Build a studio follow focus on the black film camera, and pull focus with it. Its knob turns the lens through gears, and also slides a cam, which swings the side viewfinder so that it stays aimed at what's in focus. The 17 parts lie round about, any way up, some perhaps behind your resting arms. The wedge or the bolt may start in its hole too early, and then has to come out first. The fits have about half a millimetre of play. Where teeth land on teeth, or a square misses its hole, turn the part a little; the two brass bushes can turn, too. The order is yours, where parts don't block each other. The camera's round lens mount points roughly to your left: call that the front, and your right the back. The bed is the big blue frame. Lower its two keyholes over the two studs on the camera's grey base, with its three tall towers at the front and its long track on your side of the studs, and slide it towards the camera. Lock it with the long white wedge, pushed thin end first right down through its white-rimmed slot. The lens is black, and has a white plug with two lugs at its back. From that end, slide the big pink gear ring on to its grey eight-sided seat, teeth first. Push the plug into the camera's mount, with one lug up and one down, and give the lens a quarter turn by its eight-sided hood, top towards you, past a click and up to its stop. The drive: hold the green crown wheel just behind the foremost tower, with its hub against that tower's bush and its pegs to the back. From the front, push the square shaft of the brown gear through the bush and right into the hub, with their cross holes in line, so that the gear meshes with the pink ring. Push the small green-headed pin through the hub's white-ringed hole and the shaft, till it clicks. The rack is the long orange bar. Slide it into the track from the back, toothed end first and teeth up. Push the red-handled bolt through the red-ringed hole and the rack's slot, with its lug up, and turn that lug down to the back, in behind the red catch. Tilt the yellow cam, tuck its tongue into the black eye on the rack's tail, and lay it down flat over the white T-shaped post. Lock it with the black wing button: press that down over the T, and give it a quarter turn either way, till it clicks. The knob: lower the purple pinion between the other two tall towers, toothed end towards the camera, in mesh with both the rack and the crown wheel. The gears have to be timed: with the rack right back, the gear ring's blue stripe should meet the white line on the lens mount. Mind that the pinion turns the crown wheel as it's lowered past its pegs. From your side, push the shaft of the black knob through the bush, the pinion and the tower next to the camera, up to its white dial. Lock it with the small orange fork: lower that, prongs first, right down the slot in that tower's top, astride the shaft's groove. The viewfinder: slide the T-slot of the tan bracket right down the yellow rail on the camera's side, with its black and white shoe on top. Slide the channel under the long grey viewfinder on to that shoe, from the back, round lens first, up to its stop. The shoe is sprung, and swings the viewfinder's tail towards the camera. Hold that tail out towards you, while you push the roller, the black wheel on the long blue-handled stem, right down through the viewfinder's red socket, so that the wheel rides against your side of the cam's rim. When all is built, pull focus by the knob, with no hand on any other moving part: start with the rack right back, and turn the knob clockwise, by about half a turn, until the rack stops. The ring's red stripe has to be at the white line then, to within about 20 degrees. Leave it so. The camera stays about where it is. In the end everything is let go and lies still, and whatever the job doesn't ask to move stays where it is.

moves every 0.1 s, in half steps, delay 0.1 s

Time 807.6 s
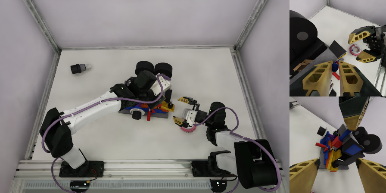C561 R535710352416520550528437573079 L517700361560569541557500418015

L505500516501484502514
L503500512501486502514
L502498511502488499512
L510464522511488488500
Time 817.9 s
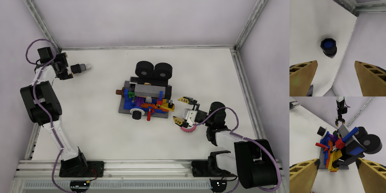C561 R535710352416520550528437573079 L399722423507574566476437574084

L504540488491500497500
L503518493
L502504496
hold
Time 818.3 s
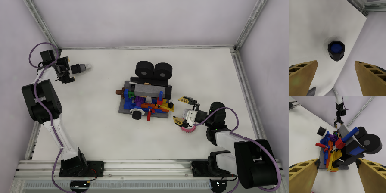C561 R535710352416520550528437573079 L400728421509577563475441577084

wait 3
L497504509501496502500
L493510522501490504500
L500528533501492504490
L506542542499494506490
L506536546500496507495
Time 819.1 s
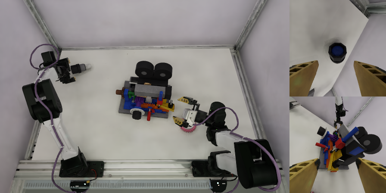C561 R535710352416520550528437573079 L399733422508578562472442577077

L509520551503498508500
L507504548505498508500
L509508539503500508500
L510512530500500507500
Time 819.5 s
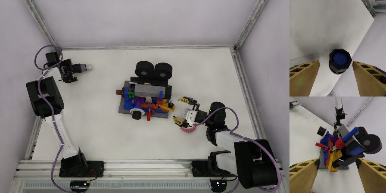C561 R535710352416520550528437573079 L400738427507578562471442576075

L509508525499500506500
L507500522500498507500
L505496518502498506500
L505496516500498507500
